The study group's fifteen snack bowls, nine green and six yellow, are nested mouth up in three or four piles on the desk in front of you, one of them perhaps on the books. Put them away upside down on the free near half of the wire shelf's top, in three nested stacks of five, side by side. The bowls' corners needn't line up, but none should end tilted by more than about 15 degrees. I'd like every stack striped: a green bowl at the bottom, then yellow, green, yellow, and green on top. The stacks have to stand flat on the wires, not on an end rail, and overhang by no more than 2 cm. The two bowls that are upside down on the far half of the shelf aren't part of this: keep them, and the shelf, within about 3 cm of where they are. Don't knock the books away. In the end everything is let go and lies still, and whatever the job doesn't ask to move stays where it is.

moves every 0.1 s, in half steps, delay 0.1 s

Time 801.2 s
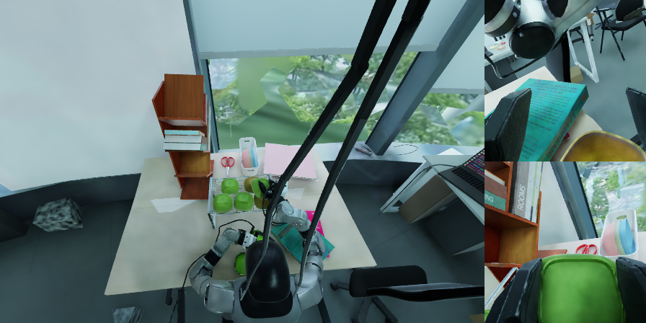C548 R520687382462509592589529534049e569711321 L530720318594509467466532412063e456729299

R514550517481526467490 L470550497523520521500
R516536513486522476490 L478534499517516514500
R515530510487520482490 L479526500516514513500
R518526509489520483490 L483520502516514513500e490476519
R518524509488518484490 L486518501514514512500e489472521
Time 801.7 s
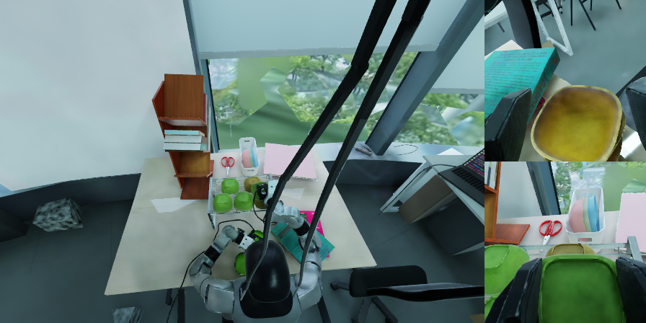C548 R520696383476525594597511522049e565708323 L526731317586527457449534421063e456727301

R518518509491516486490 L487514500511512508500
R516510509495512493490 L494502499507508499500
R517510507496512495490 L493500501510508503500
R517510507494512494490 L494502503512510507500e493476517
R515510506495514493490 L494506503514512508500e495470522
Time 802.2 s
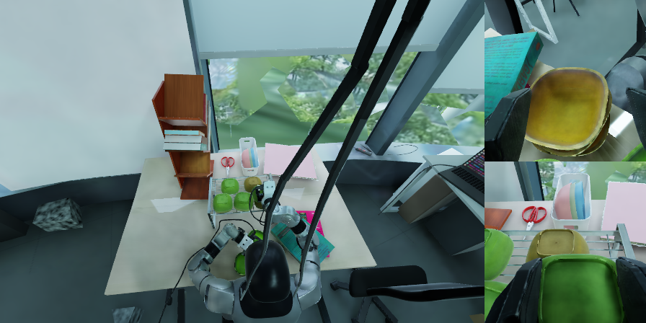C548 R520700384484532593599503516049e563707324 L524735316580536452441533426063e455724304

R516512509493514492490e482504504 L493508501511512508500
R516508509496512495490 L498500499508508502500
R519500508498510499490 L497494501507504499500
R526492512502512501490 L498490504506502497500
R520492509503510504490 L499488506506502497500
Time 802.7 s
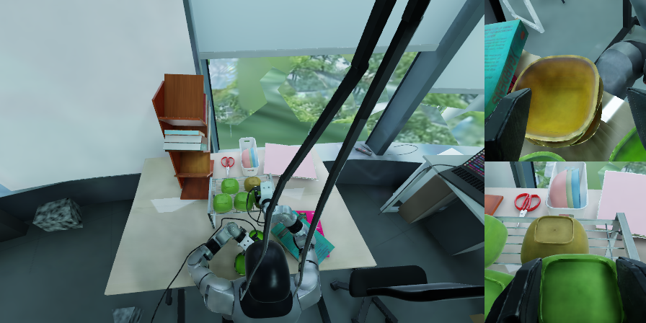C548 R519703383487536592599498515049e560707325 L523738316575542449436532430063e455721306

R520492509503510504490 L500488504506502497500
R520492509503510504490 L500488504507502495500
R515496506501508503490 L501488503505500496500
R511498506 L501490503
R507502504 L500494500
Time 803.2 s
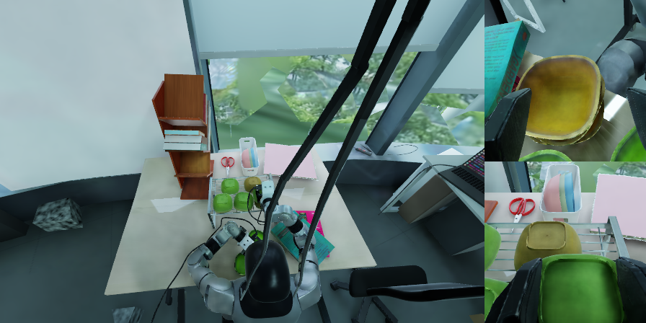C548 R521702384490535593599499511049e560707325 L523737316576542450436534432063e455720307

hold
hold
hold
hold
L505514491505506503467
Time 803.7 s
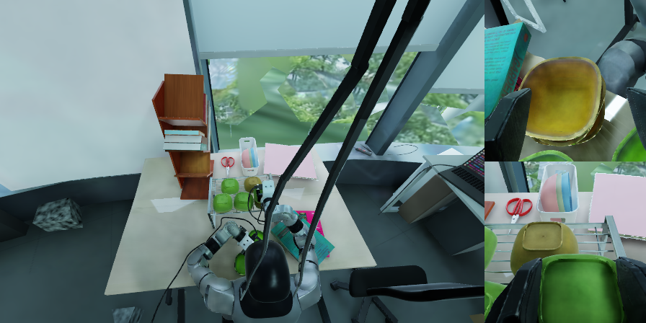C548 R522702384491535593599499510049e560707325 L523736316576542450436534431063e455720307

L508528481509510505467
L508528481508510507480
L507528479510512507500e502490508
L507526479510512507500e501486512
L504524480510512507500
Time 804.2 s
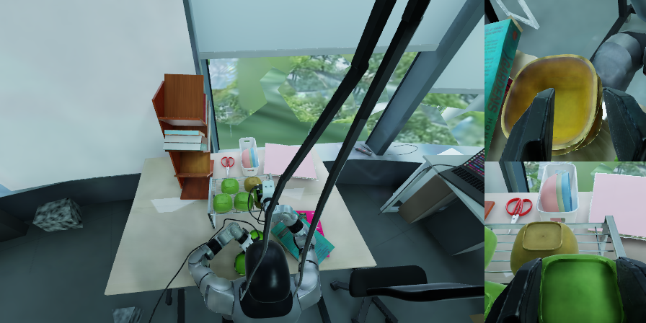C548 R522702384491535593599499510049e560707325 L524740313571548448430536438031e456720308

L503522481506512506500
L503520486508510507500
L505520487508510507500
L503518490508508507500
L505516491504508505500e505488512
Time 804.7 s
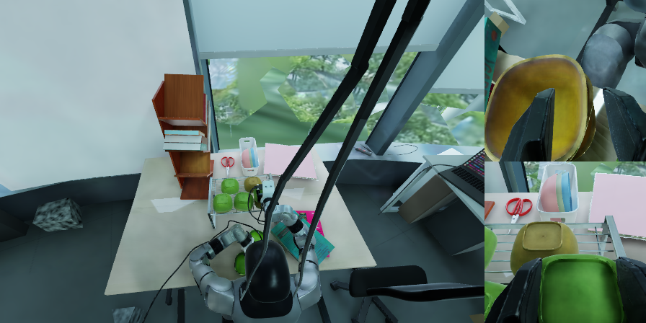C548 R522702384491535593599499510049e560707325 L525744310565553446425536445031e457719309

L507516492504506505500e503488511
L504516493
L501510494
L499508497
L499506497
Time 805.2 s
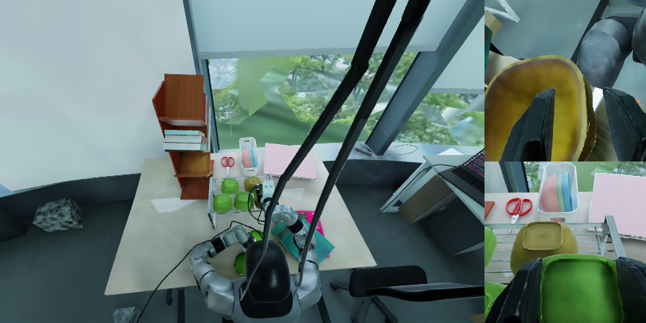C548 R522702384491535593599499510049e560707325 L526746310563555446423536447031e457718310

L499506497
L499506497
L499506497
L499504497
hold
hold
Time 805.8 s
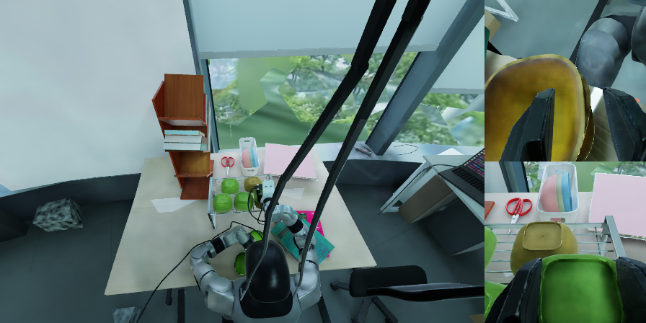C548 R522702384491535593599499510049e561708325 L526746309563556446423536447031e457718310

hold
R500514500
R498528499 L499502502
R496534498
R495528497 L499504502
R494522499
R494518499
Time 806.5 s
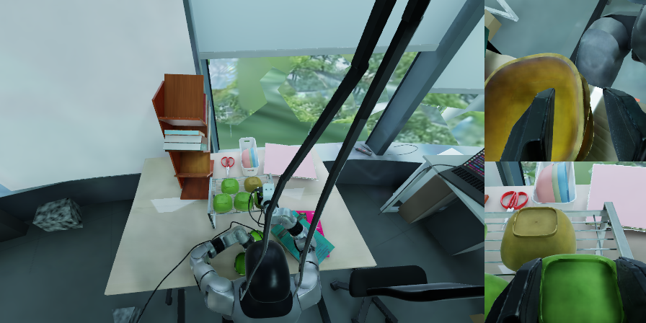C548 R523709385492536593600499509049e561711323 L526747309563555446423536447031e457718310

R494514499
R492512498
R492506498502496501522 L500500500500500500470e497490505
R492502498502496501522 L500500500500500500470e497490505
R495500497500498500519 L499498502498500499483
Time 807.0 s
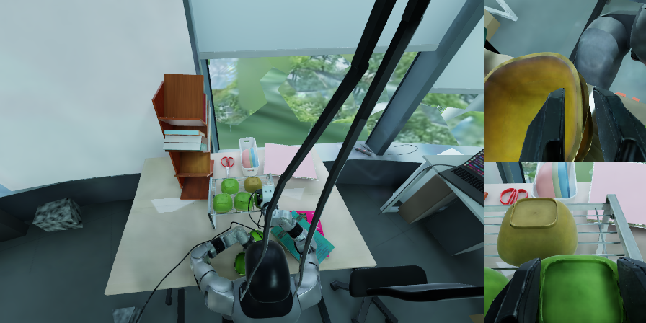C548 R522711385491535593600500510066e562713322 L526747309563556446423536448002e457718310

L500498500
hold
R496500498
R496500498
R496480498 L500470500
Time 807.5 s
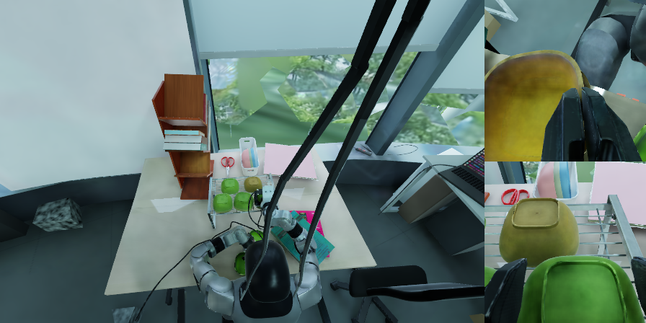C548 R522711385491535593600499510069e562713322 L525747309563555445423536447002e457716311

R496458498 L500440500
R499454497506496510500 L500430500498494495499
R504466497511494517500 L499440497492488489499
R509472491520490527500 L497444501487478482499
R509470487524488531500 L496440503484472475499
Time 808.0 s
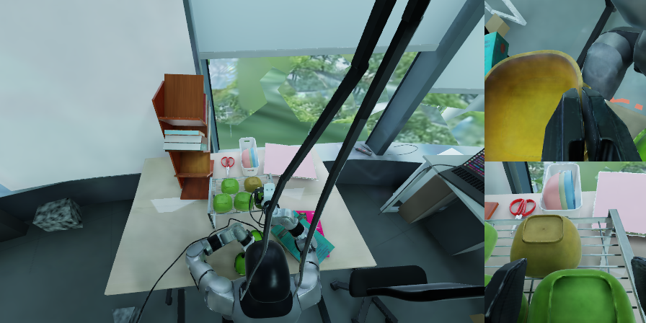C548 R522705383485530594599506514069e564713322 L525735310569550448428538441002e452712309

R516464483527488535500 L493434505482468470499
R514460478527486535500 L490430506483466468499
R518460475528486533500 L489424508484468466499
R518460471528486533500 L486420509484470466499
R518460467528486533500 L487416511482470465499
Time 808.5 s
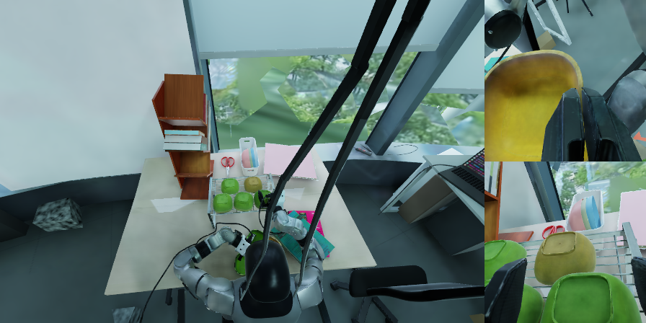C548 R525700378470509595593526527069e571721314 L522721312589526463455541421002e444709301

R518460462528484533500 L485414515482470465499
R519460460528484533500 L483412518483470464499
R517458459528484533500 L482410520483472464499
R514458457526484532500 L482410525483472464499
R512458457524484531500 L484410525482474465499
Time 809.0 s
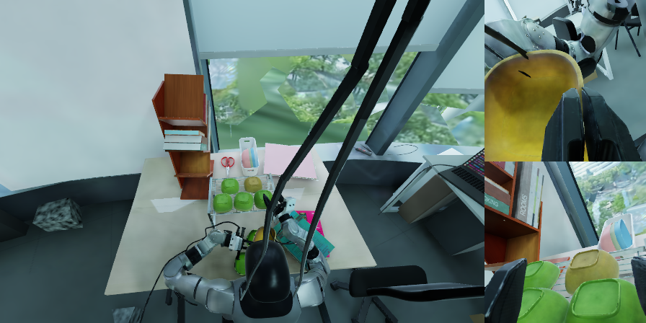C548 R528694370459484590580542543069e575728304 L519702317599498483485536408002e439705293

R509470471518490521500 L488440518487482477499
R507472470515488522500 L487442520486484476499
R506472464516486525500 L486436526483480473499e496498486
R504480471512488520500 L489450521486484479499
R501476469514488521500 L489446524486484479499
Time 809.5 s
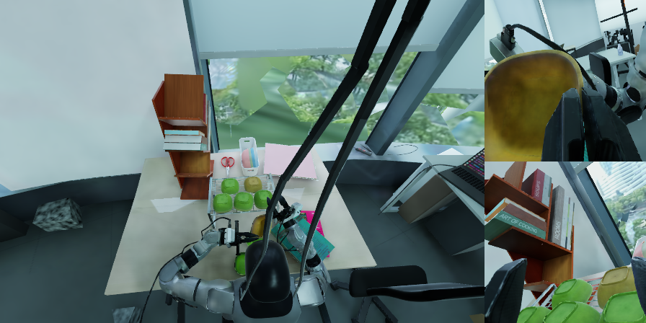C548 R529687363456466583567549556069e574732297 L516688322597477499505526403002e437702290

R500474466514484524500 L489438528484482475499
R501480473510488519500 L492452523488484480499
R500476470511486522500 L491450525486484479499
R494474465511482526500 L490442531482482474499
R492468459514478533500 L491428538476480469499
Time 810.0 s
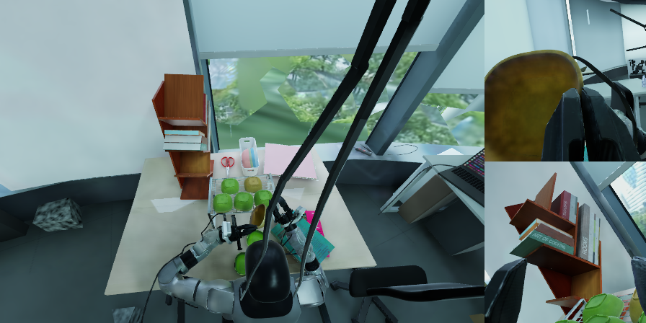C548 R529682357455451575553553567069e571735295 L514676328591461514520512403002e437702291

R490466460514478533500 L492430541474478468499
R486470463512476533500 L493436542474478468499
R484472466510476533500 L494444540473480470499
R487484477507482522500 L496464525482486479499
R485482481508482523500 L497468526481486481499e515520526
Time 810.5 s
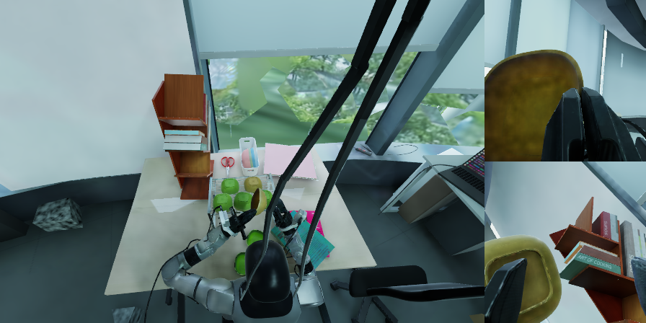C548 R528674350458434563530555578069e565738294 L512662336576446535533487407002e440703296

R484478480508480527500 L496464528478482477499
R483476482510476533500 L499458527474480472499
R482478483510474533500 L500464525472478471499
R483482489510476533500 L500472521472480471499
R486484492510476533500 L501480519472480476499
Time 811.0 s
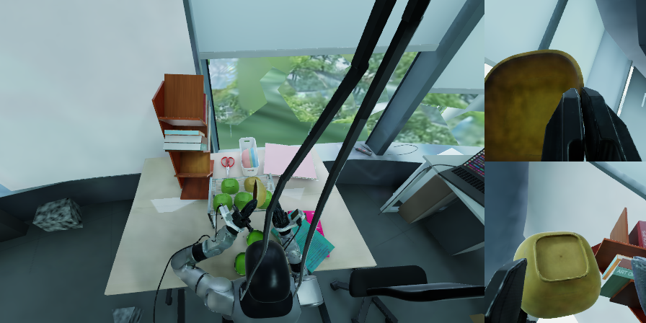C548 R526668346467420551506552585069e558739295 L512654342559441555538460417002e445706305

R488494496505484521500 L499490511484486487499
R489500499500490509500 L497498505496492495499
R492504498 L495502504502494501499
R492502498
R492502498
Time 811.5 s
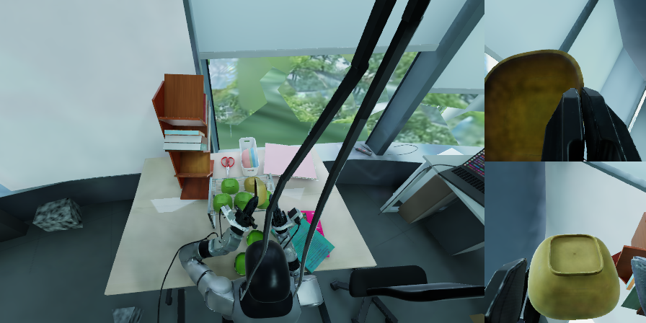C548 R526667346472417547498550587069e554739296 L512653343552442562540452422002e450707310

R492504498
R495502497
R496502498
hold
hold
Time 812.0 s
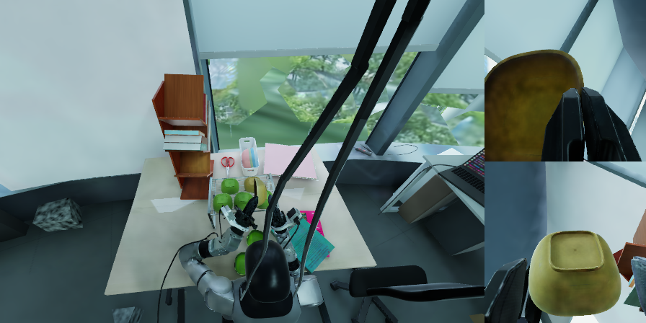C548 R525667346471417547496550586069e554739297 L512652343552441562541453422002e450707310

hold
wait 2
R491482509505498498500
R482464517508496498500
R476456523509494496500
R481462526505494496500
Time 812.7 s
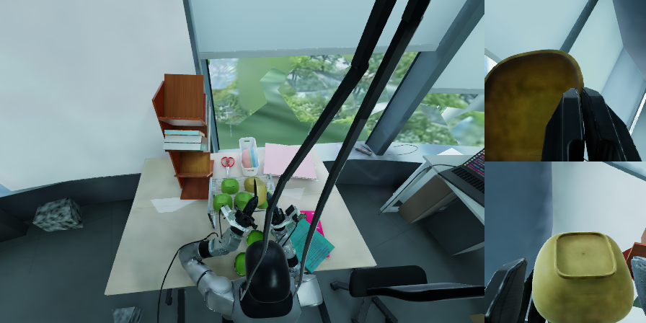C548 R522662347469415542494546588069e553737301 L512653343552441562541453422002e450707310

R484468525505496496500
R485468524505496496500
R487474520
R490478515504498497500
R495488509501498498460
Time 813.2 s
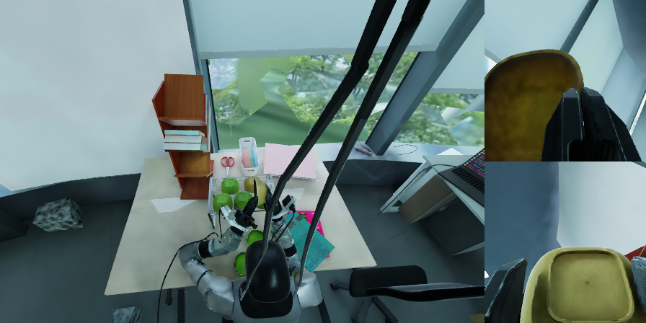C548 R519656351466414539492544590069e552732309 L512652343552441562541453422002e450707310

R498492504501498498460
R497494496503498499460
R496492495505498498460
R497492494505498498460
R497492494504498500460
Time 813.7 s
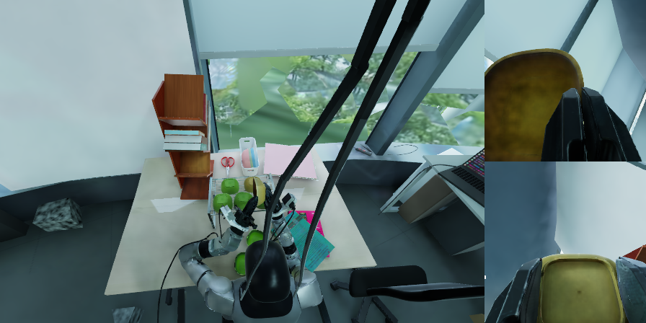C548 R519656352466415540493545589049e552731310 L512652343551441562541453421002e450707310

R497494494
R498494495
R497496496
R498496495
R500496496
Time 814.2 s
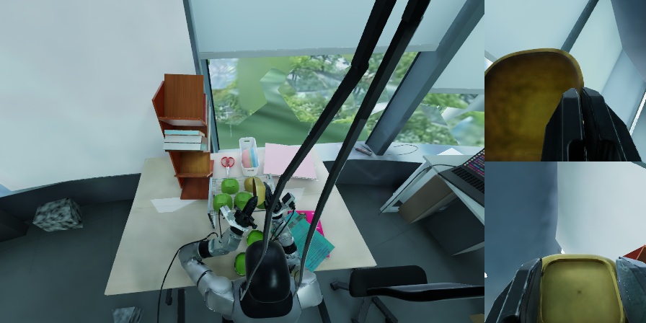C548 R519655352466415539493544590049e552731310 L512652343551440562540453421002e449707309

R499498497
R499498497
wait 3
R503500499 L497502501498500499529
L496502500498500499529
R512504507499500497490 L491508500499500502520
R523510517495502497490 L484506496499502502500
R524514522499502486490 L484520500495504509500
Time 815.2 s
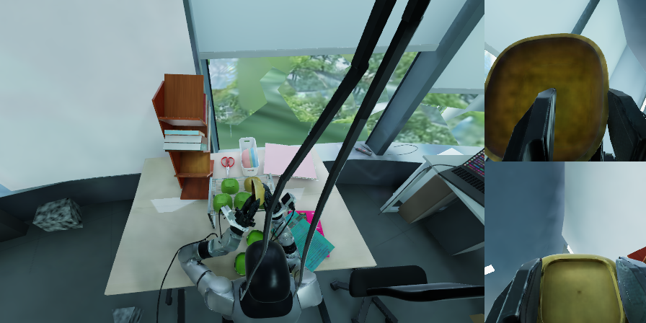C548 R518655350462415535491541591049e554730311 L511655344553444563542453422029e447707307

R525516525502502479490 L486528506490506515500
R516520529505502469490 L486542513487508520500
R511520531509500466490 L490550515486510522500
R505520532511500463490 L492562519483508523534e480514457
R497526535510500460490 L494568520484508525534e496544470
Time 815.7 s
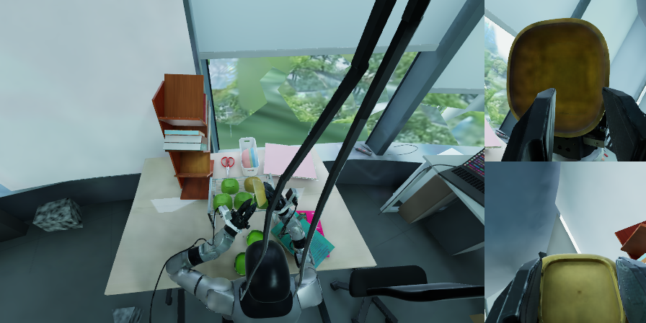C548 R519658354441424527500534594049e564725314 L510668347565463566546450427042e441706298

R489538542504500459490 L496562512489510524521
R486540543506502460490 L494562511492508527500
R491532534502504471490 L494540506497504519500
R490534535502504471490 L495544504495502518500
R486534535505502469490 L495552504495504518500
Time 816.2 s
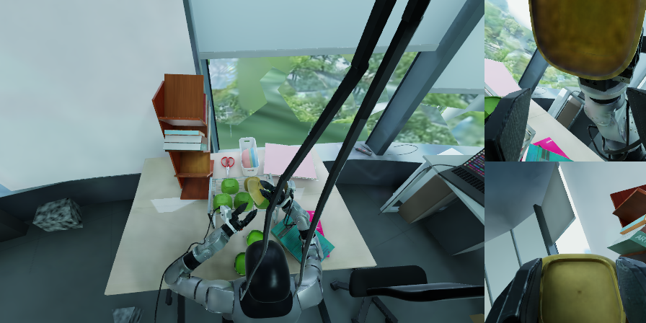C548 R514665359422441521504528596049e569717318 L510683350573482566551450430063e440711292

R489530533504504471490 L496548503496504516500
R487536536504506471490 L495552502495502518500
R485540537504504468490 L494560499493502521500e498510483
R488532535504506472490 L494552499495502518500e500512487
R487538536504506471490 L495550497495502518500
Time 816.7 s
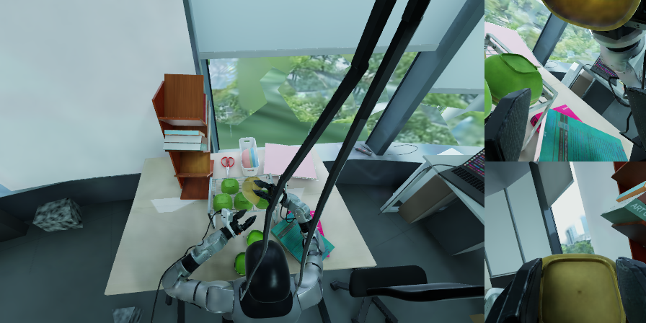C548 R507672364410461516508521597049e569710321 L509699350576499565556451433063e438711289

R483540536506504467490 L492554493494502520500
R488534535505504473490 L494548494493500517500
R488540535502504471490 L494552490492500519500
R484544534504504468490 L493558487491500520500
R487532529505504473490 L493546487493502517500
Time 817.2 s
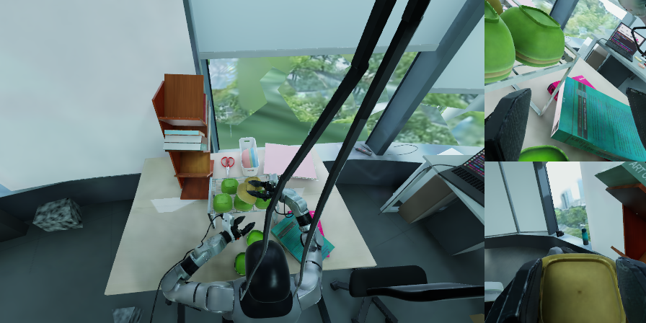C548 R501680368402482512510514599049e565703324 L507714349575516564563454438063e438712286

R487538532504504471490 L496546482492502519500e499506488
R485542533506502467490 L495554479490502522500e499508488
R489528528504504475490 L497538485496500516500
R494534528504504475490 L496532486496500516500
R496532525505502473490 L497532485493500517500
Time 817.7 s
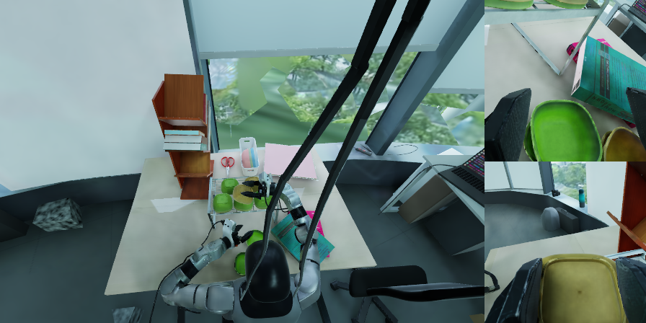C548 R496689371400504509509509599049e559696327 L506725346572531562569458441063e438713283

R494526524507502474490 L498532483491500516500
R499528522504502475490 L498528483491500516500
R500526521505502478490 L499522486492500514500
R501522519504502480490 L499518486493502512500
R506518519505504482490 L501512489495502509500
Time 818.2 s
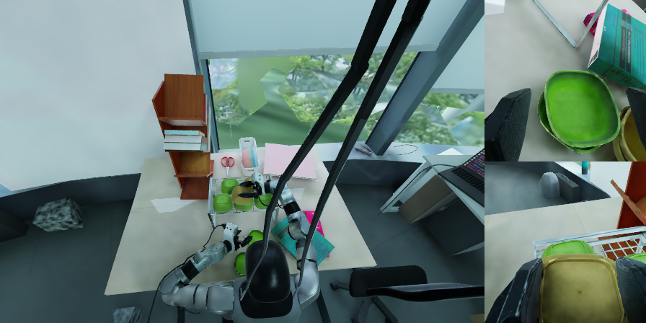C548 R493695373403522506507503600049e553691328 L504733343566545560575463445063e438712283

R507510517503506490490 L502504492
R508508515504506493490 L503502495497500505500
R507508513503504495490 L503502495494500506500
R503510511504502493490 L504504493493500508500
R505512512505502491490 L504508493493500510500
